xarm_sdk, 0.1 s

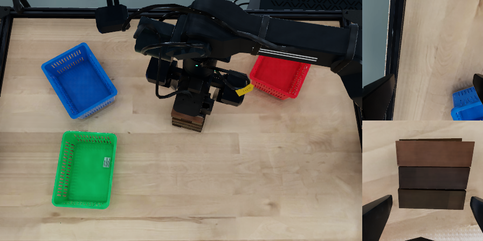R 131 -31 91, 0 -1 -100, 29 96 0, 79. L 313 145 112, 1 -2 -100, -98 -18 -1, 79. Camera -118 16 708, 29 -3 -96, -1 -100 3
right.set_servo_cartesian([131.4, -31.2, 90.7, -179.7, 0.2, 163.3])
right.set_gripper_position(840)
left.set_servo_cartesian([313.3, 144.7, 111.6, -179.6, -1.0, -79.5])
left.set_gripper_position(844)

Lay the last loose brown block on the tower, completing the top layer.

right.set_servo_cartesian([132.6, -30.0, 106.5, -180.0, 0.2, 163.2])
right.set_gripper_position(850)
left.set_servo_cartesian([313.3, 144.7, 111.6, -179.5, -1.0, -79.6])
left.set_gripper_position(850)
